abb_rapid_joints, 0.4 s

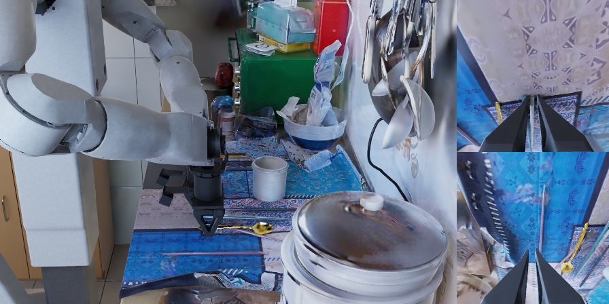R joints -43 -69 80 112 50 37 59, 396 -302 80, 0 0 -100, 2 100 0, 12. L joints 45 21 -90 -94 -49 -21 78, 373 -98 14, 0 1 -100, 18 98 1, 15. Camera 399 -1477 809, 3 91 -42, 100 -3 0
T_ROB_R: MoveAbsJ [-43.1,-69.1,79.9,112.4,50.2,36.6,58.7], vmax, fine, tool0;
T_ROB_R: g_MoveTo 11.5;
T_ROB_L: MoveAbsJ [45.2,20.5,-90.4,-94.3,-48.8,-20.6,77.7], vmax, fine, tool0;
T_ROB_L: g_MoveTo 15.2;

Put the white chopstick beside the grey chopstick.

T_ROB_R: g_MoveTo 11.3;
T_ROB_L: MoveAbsJ [44.6,20.3,-89.3,-93.1,-49.4,-21.9,76.9], vmax, fine, tool0;
T_ROB_L: g_MoveTo 15.1;
